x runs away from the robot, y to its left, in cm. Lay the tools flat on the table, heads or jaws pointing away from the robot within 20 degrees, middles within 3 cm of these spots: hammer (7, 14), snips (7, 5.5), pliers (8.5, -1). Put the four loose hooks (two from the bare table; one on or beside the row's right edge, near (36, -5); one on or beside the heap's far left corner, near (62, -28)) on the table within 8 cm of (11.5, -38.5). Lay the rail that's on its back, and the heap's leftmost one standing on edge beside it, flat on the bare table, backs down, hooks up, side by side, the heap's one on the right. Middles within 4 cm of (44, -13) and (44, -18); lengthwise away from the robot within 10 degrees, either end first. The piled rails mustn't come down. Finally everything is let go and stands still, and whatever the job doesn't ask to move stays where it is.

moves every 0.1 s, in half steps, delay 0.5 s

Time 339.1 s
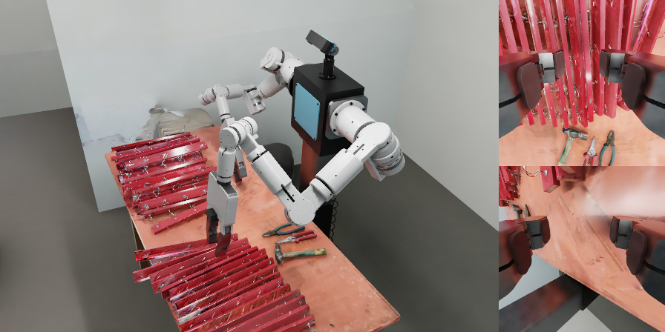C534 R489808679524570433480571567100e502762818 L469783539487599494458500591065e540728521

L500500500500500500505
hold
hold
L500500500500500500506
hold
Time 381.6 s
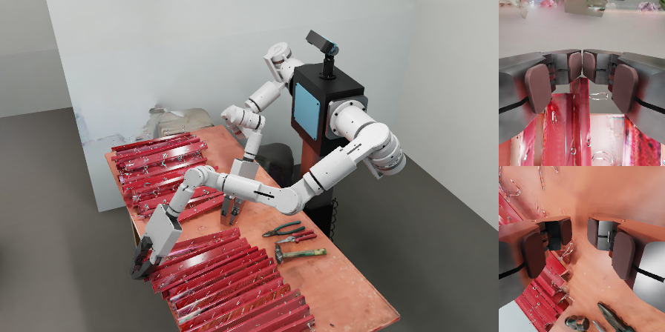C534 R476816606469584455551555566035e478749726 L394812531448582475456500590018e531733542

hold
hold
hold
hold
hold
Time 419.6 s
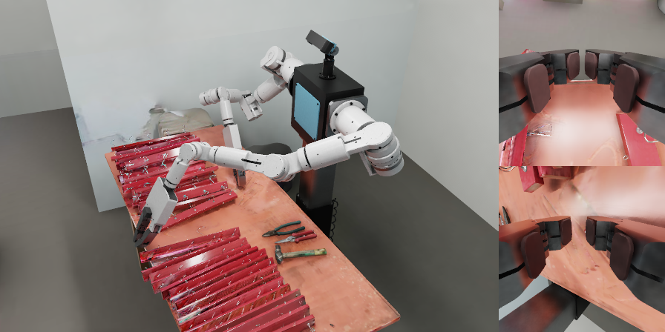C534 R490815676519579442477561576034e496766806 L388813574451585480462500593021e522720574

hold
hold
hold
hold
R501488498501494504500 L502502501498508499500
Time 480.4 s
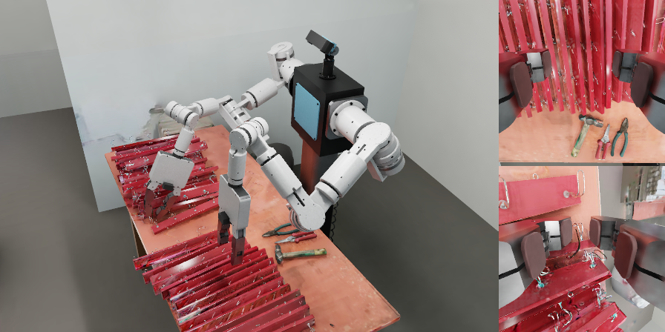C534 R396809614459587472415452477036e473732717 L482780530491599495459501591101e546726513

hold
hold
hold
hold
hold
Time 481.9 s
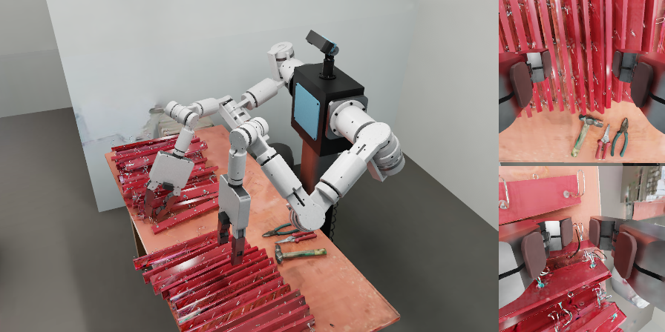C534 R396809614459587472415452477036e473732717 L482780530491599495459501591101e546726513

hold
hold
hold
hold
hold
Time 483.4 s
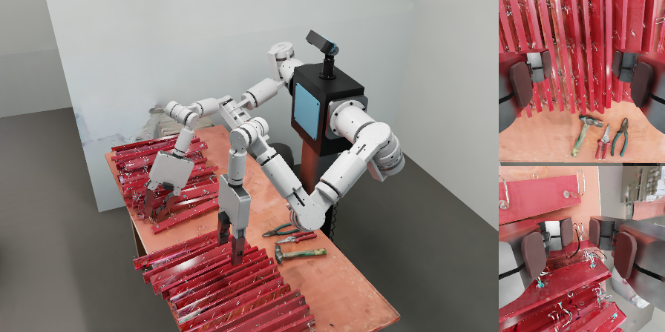C534 R396809614459587472415452477035e473732717 L482780530491599495459501591101e546726513

hold
hold
R501502503
R502504505
R502504505
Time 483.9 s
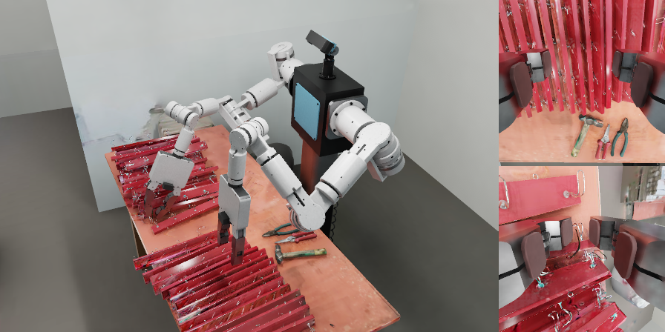C534 R396809614459587472415452477035e473732717 L482780530491599495459501591101e546726513

R502504505e486490514
R501504504e485486518
R494502511501498503500
R497502503
R497504501
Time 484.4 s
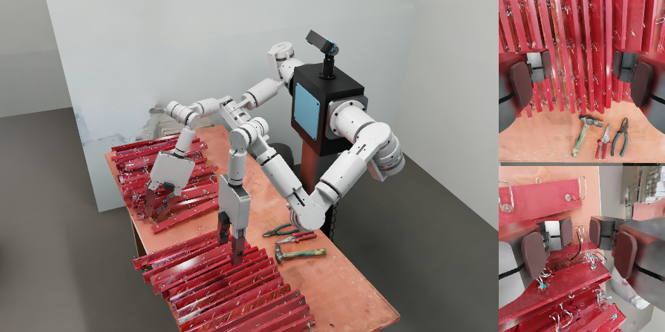C534 R398809613459586471416452476035e473732717 L482780530491599495459501591101e546726513

R498506499
R498506499
R498504499
R498504499500500500495
R498504499
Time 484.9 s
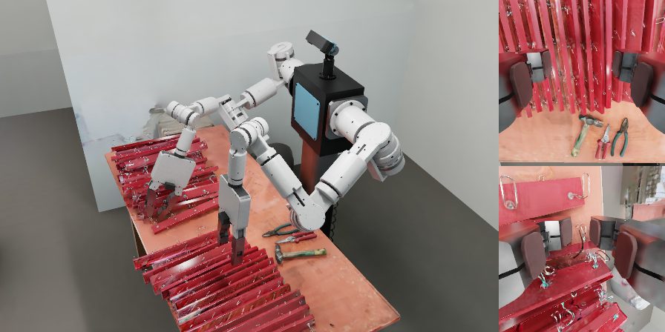C534 R398809614459586471416451476035e472732720 L482780530491599495459501591101e546726513

R498504499
R498506499
Re499490496
Re499490496
hold
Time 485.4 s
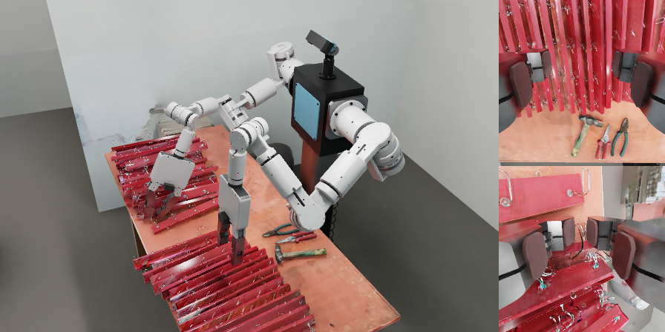C534 R397811615459586471416452476029e472732720 L482780530491599495459501591101e546726513

hold
hold
hold
hold
hold
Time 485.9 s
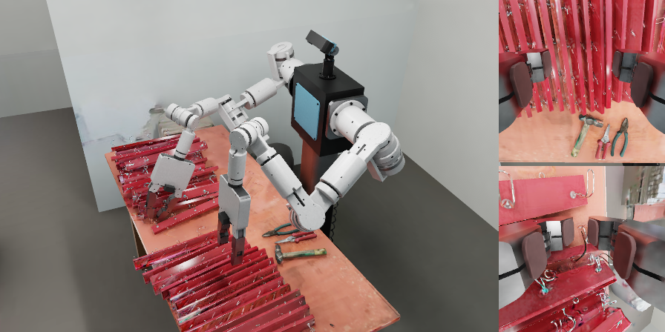C534 R398812614459586471416452475029e472732720 L482780530491599495459501591101e546726513

hold
hold
hold
hold
hold
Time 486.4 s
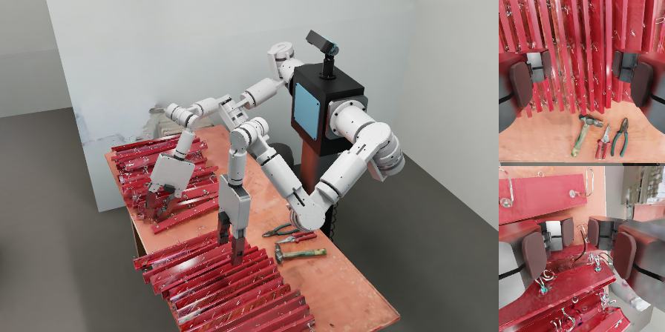C534 R397812614459586471416452475029e472732720 L482780530491599495459501591101e546726513

hold
hold
hold
hold
hold
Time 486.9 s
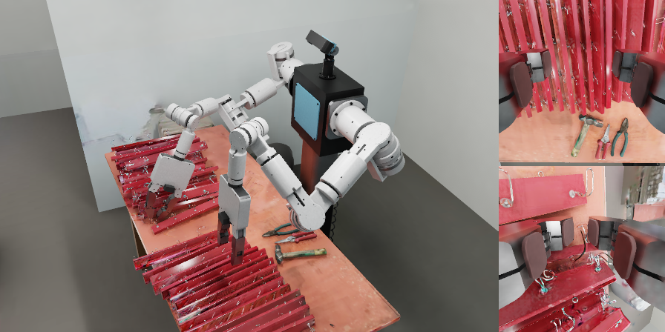C534 R397812614459586471416452475031e472732720 L482780530491599495459501591101e546726513

hold
hold
hold
hold
hold
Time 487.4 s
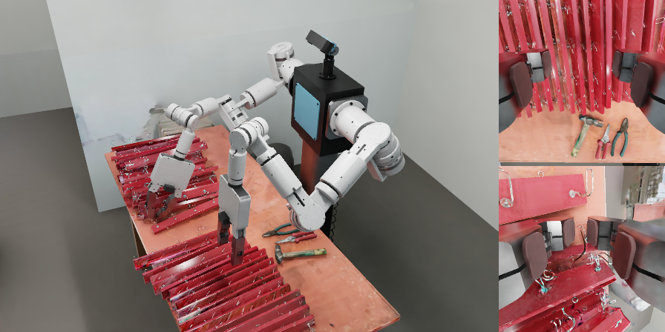C534 R397812614459586471416452475029e472732720 L482780530491599495459501591101e546726513

hold
hold
hold
hold
hold
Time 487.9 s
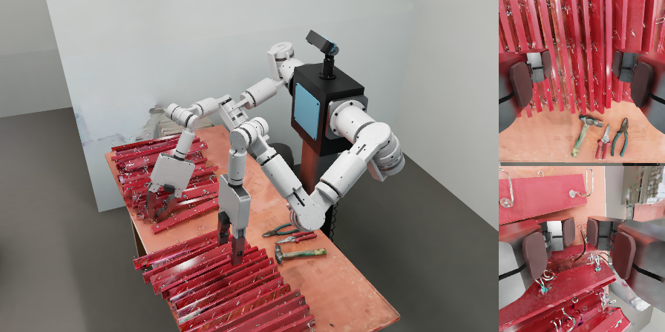C534 R397812614459586471416452475029e472732720 L482780530491599495459501591101e546726513

hold
hold
hold
hold
hold
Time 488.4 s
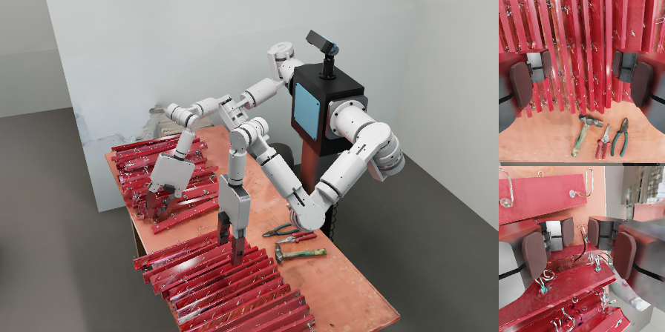C534 R397812614459586471416452475029e472732720 L482780530491599495459501591101e546726513

hold
hold
hold
hold
hold
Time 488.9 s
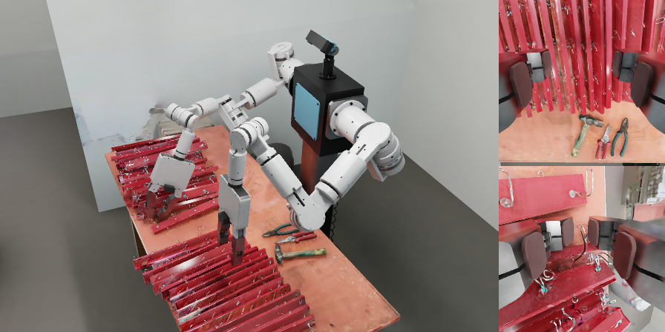C534 R397812614459586471416452475031e472732720 L482780530491599495459501591101e546726513

hold
hold
hold
hold
hold
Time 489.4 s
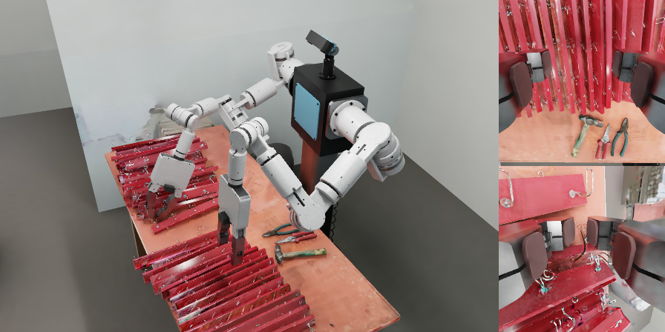C534 R397812614459586471416452475029e472732720 L482780530491599495459501591101e546726513

hold
hold
hold
hold
hold
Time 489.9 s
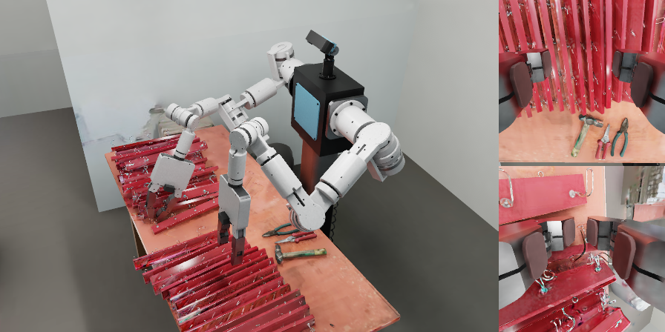C534 R397812614459586471416452475029e472732720 L482780530491599495459501591101e546726513

hold
hold
hold
hold
hold
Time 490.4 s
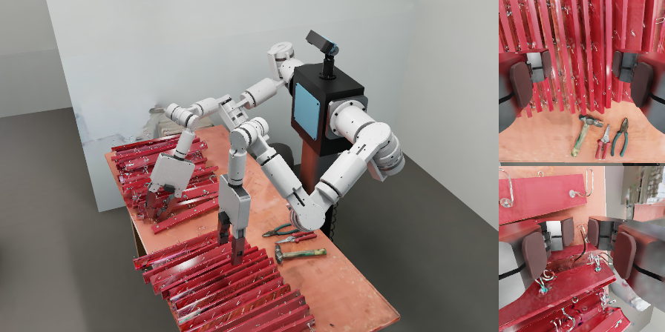C534 R397812614459586471416452475029e472732720 L482780530491599495459501591101e546726513

hold
hold
hold
hold
hold
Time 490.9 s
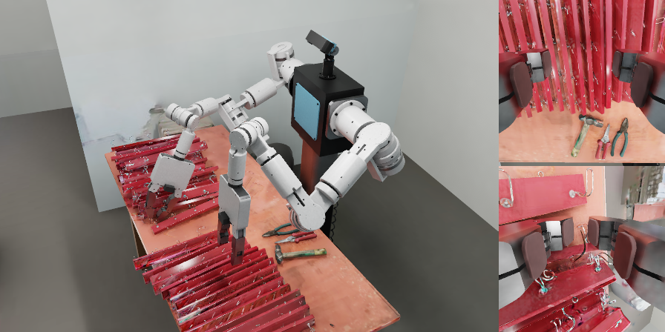C534 R397812614459586471416452475030e472732720 L482780530491599495459501591101e546726513

hold
hold
hold
hold
hold
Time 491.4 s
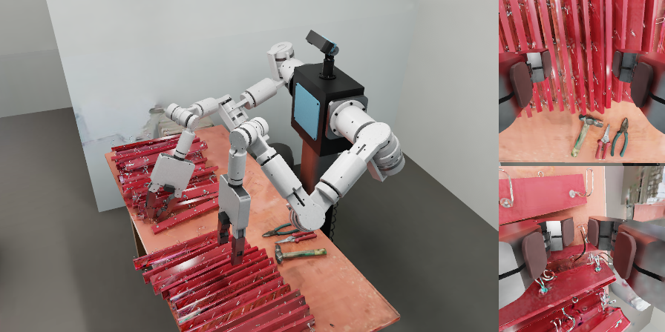C534 R397812614459586471416452475031e472732720 L482780530491599495459501591101e546726513

hold
hold
hold
R499498497
R496498499
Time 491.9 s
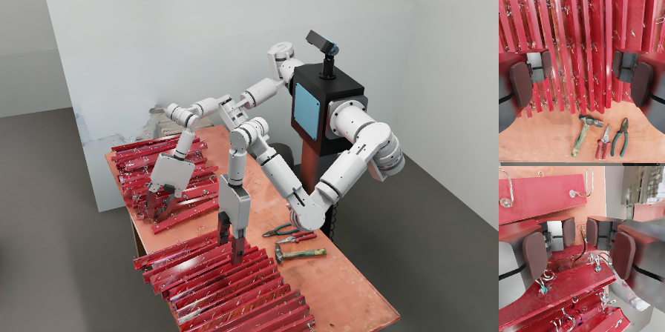C534 R397812614459586471416452475029e472732720 L482780530491599495459501591101e546726513

R496500499
hold
R498500499503500499495e506500489
R498500499502500501495e506500489
R507502492498500499496e500498500
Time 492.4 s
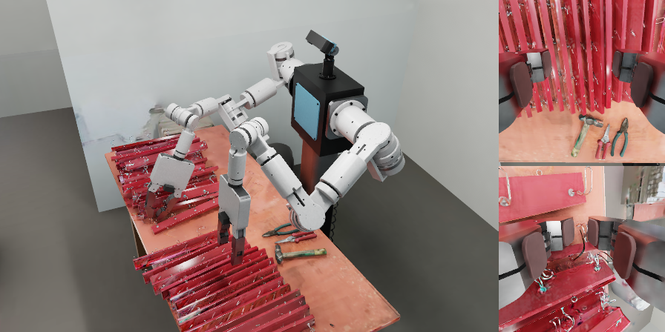C534 R397812614459586471416452475029e472732720 L482780530491599495459501591101e546726513

R494504504502500501495
R497502503
R497502501500500500496
R501502498500500500495
hold
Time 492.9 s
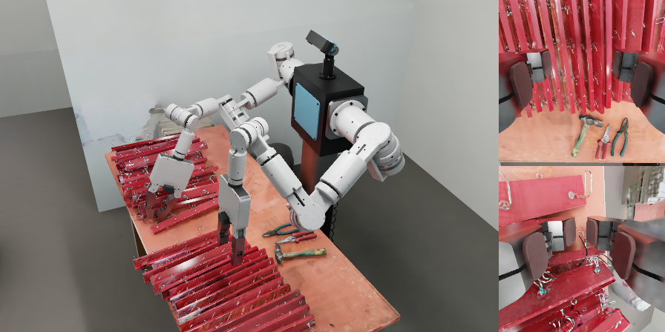C534 R397812613459587471416452475021e473731718 L482780530491599495459501591101e546726513

hold
hold
hold
hold
hold
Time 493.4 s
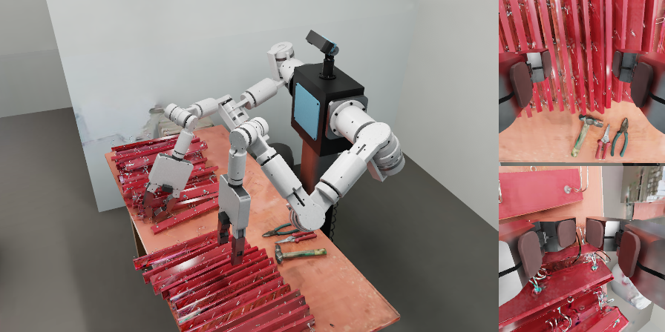C534 R395812614459586472416452476014e472732718 L482780530491599495459501591101e546726513

hold
hold
hold
hold
hold
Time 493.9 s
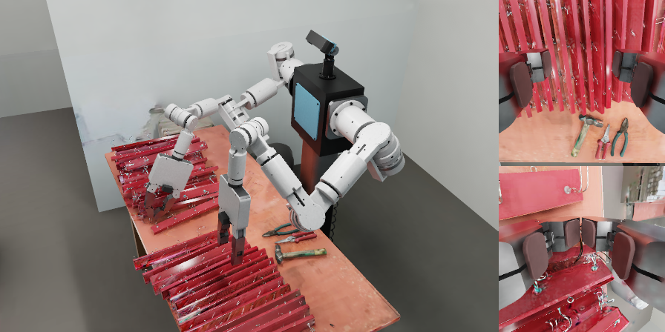C534 R395812614459586472416452476015e473732718 L482780530491599495459501591101e546726513

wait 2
R501496498
R501496498
R503496499
R502494501
R505486498
R510476495
R511480493
R511480493
R510478495
R508482495
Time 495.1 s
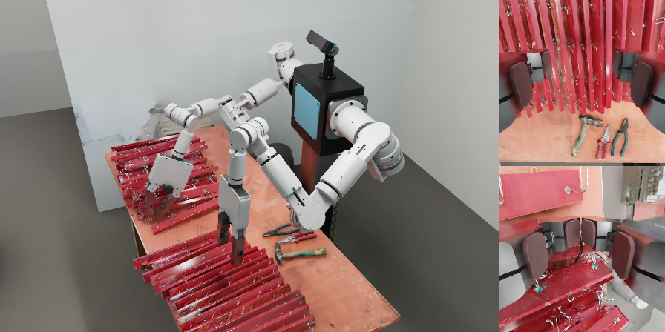C534 R396811615458587472416452476015e473732718 L482780530491599495459501591101e546726513

R510482495
R510476495
R511480493
R508492495
hold
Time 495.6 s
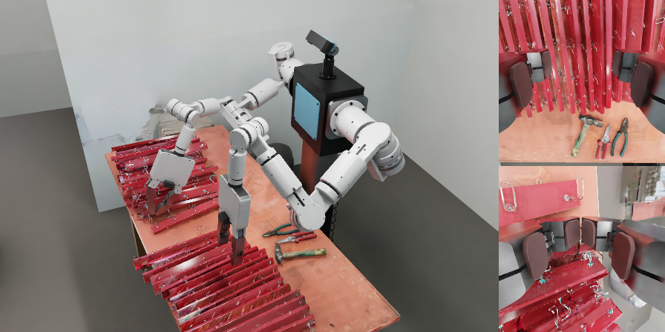C534 R398806614458587472416452476015e475733715 L482780530491599495459501591101e546726513

hold
hold
hold
hold
hold
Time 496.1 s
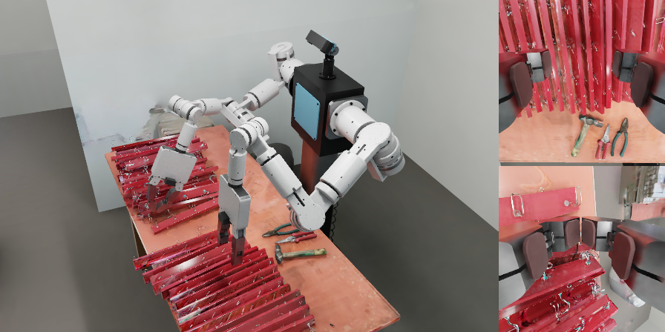C534 R400802613458586472416452476015e476733713 L482780530491599495459501591101e546726513

hold
hold
R500500500500500500496
hold
R500500500500500500505
hold
R500500500500500500505
hold
R498500499500500500505
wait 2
R500500500500500500505
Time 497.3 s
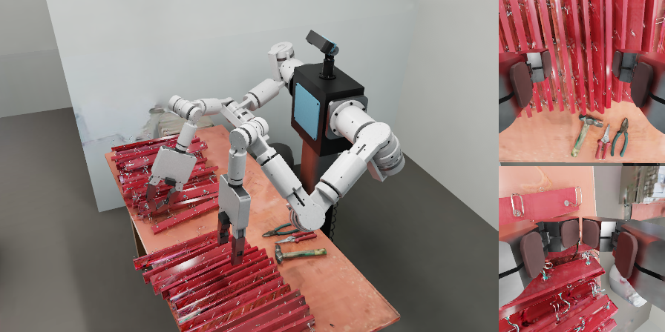C534 R400802613458586472416452476009e476733713 L482780530491599495459501591101e546726513

hold
hold
R500500500500500500505
hold
hold
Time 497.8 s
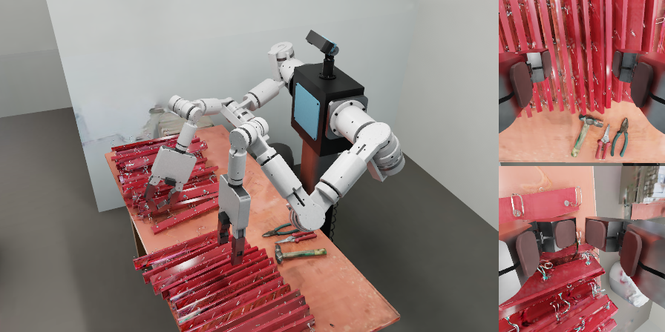C534 R400802613458586472416452476010e476733713 L482780530491599495459501591101e546726513

hold
hold
R500500500500500500505
hold
hold
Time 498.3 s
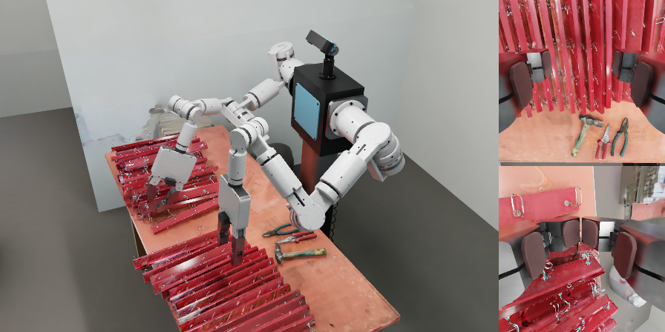C534 R400802613458586472416452476011e476733713 L482780530491599495459501591101e546726513

R500500500500500500505
hold
hold
R500500500500500500505
hold
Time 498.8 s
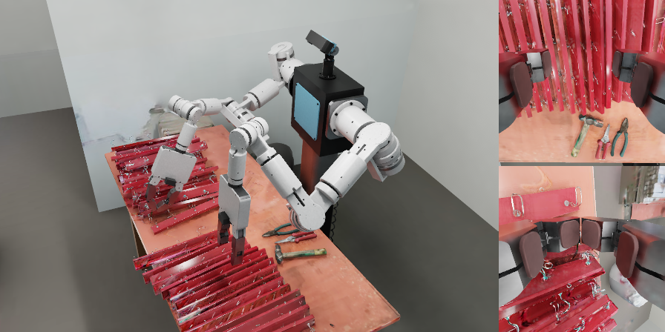C534 R400802613458586472416452476009e476733713 L482780530491599495459501591101e546726513

hold
hold
hold
hold
hold
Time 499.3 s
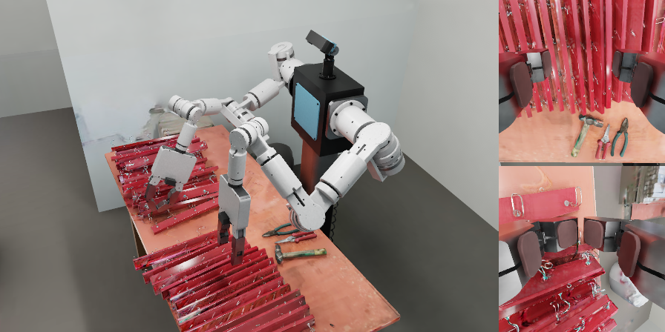C534 R400802613458586472416452476009e476733713 L482780530491599495459501591101e546726513

hold
hold
hold
R500500500500500500505
hold
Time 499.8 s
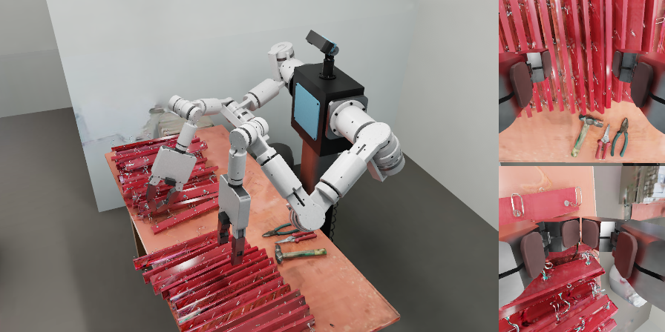C534 R400802613458586472416452476011e476733713 L482780530491599495459501591101e546726513

hold
hold
hold
hold
hold
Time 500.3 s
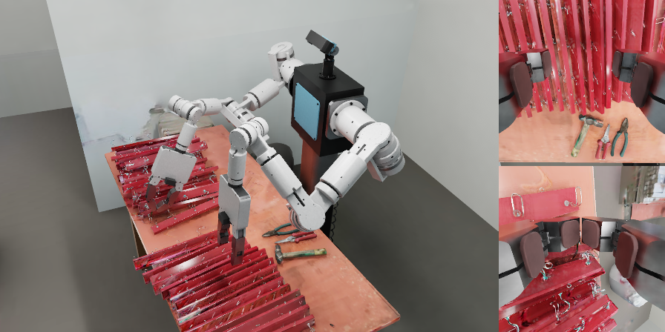C534 R400802613458586472416452476010e476733713 L482780530491599495459501591101e546726513

hold
hold
hold
hold
hold
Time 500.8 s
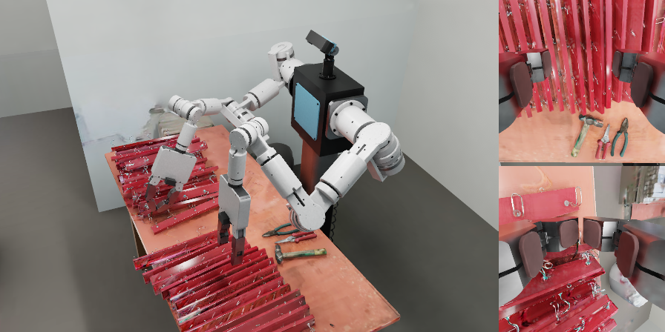C534 R400802613458586472416452476010e476733713 L482780530491599495459501591101e546726513

hold
hold
hold
hold
hold
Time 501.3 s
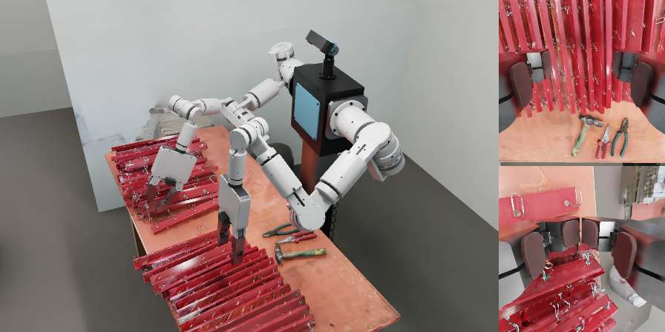C534 R400802613458586472416452476011e476733713 L482780530491599495459501591101e546726513

hold
hold
hold
hold
hold
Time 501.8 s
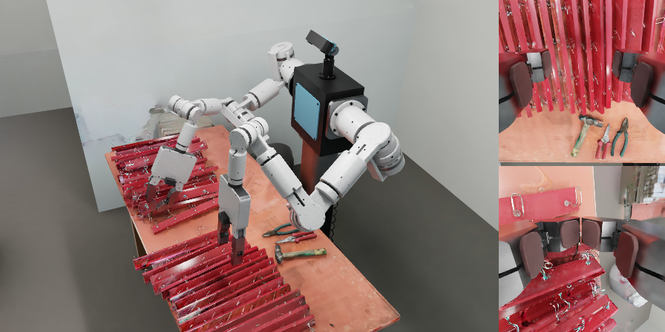C534 R400802613458586472416452476010e476733713 L482780530491599495459501591101e546726513

hold
hold
hold
hold
R500500500500500500505
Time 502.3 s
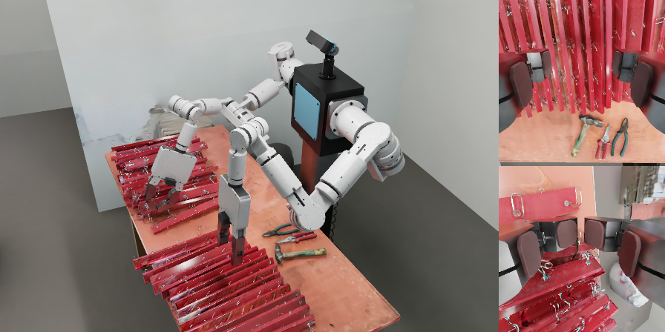C534 R400802613458586472416452476009e476733713 L482780530491599495459501591101e546726513

hold
hold
R500500500500500500505
hold
hold
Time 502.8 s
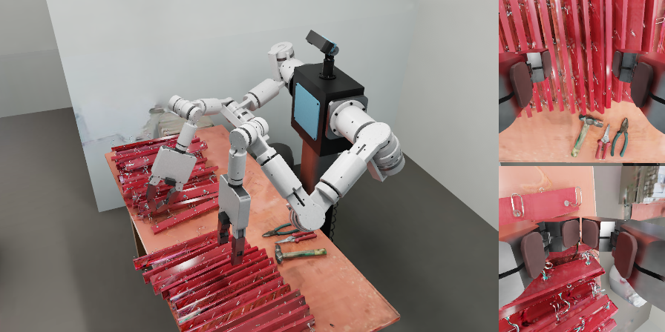C534 R400802613458586472416452476010e476733713 L482780530491599495459501591101e546726513

R500500500500500500505
hold
hold
R500500500500500500505
hold
